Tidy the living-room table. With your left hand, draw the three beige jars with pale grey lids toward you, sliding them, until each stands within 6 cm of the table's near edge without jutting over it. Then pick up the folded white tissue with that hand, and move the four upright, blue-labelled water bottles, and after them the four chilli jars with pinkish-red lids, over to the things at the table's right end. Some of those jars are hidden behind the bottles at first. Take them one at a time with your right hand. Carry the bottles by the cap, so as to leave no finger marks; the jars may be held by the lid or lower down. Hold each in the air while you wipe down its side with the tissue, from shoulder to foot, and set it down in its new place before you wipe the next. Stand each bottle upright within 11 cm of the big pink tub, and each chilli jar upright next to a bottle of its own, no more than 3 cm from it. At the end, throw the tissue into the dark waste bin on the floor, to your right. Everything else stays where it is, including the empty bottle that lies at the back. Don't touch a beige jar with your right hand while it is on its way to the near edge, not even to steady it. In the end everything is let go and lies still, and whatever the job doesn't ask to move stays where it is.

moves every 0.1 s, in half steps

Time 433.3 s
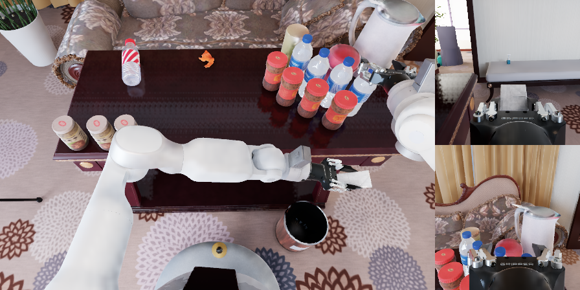C560 R604623384512535593599500487077e639612239 L609687328596527493493499400050e453634320

L506498505
L500498504
hold
hold
hold
L502498502500500500530
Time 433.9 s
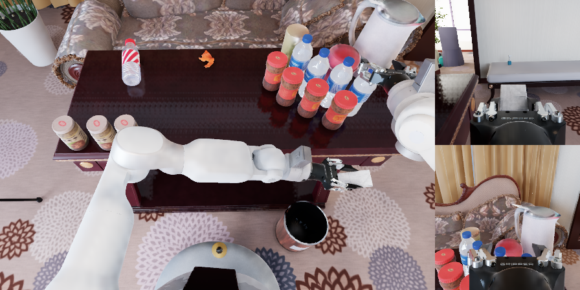C560 R604623384512535593599500487077e639612239 L609687329596526494494499400051e454635320

L502498502500500500530
L502498500500500500527
L502498498500500500510
hold
hold
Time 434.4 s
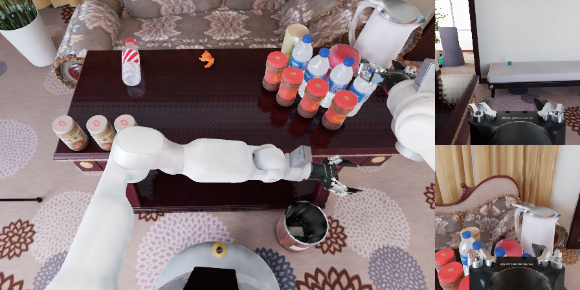C560 R604623384512535593599500487077e639612239 L609686329596526494494499400079e453634320

hold
hold
L482480499
L464460497
L456448500e459440511
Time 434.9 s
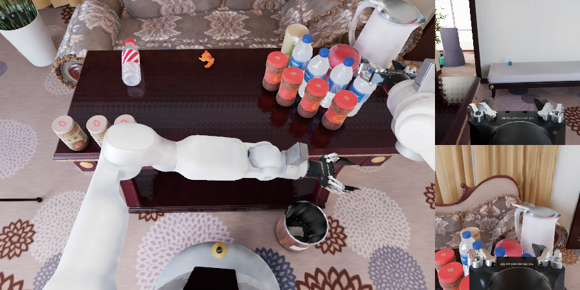C560 R604623384512535593599500487077e639612239 L605681329596526495495499400079e449631321

L459448493e463434511
L475474494
L490496495
L496506496
L498504500
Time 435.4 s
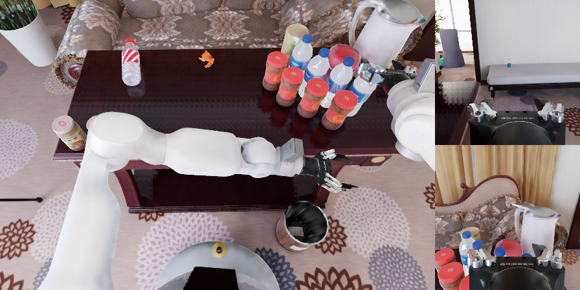C560 R604623384512535593599500487077e639612239 L601676328596526494494499400079e445624322

L498504502
L498502502
hold
hold
hold
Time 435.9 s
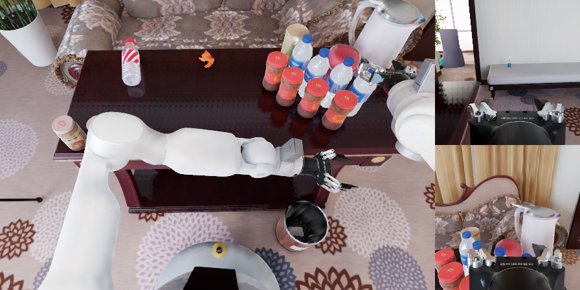C560 R604623384512535593599500487077e639612239 L601676328596526494494499400079e445624322

hold
hold
hold
hold
hold
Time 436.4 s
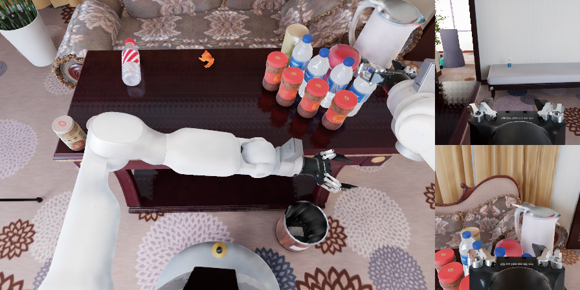C560 R604623384512535593599500487077e639612239 L601676328596526494494499400079e445624322

done
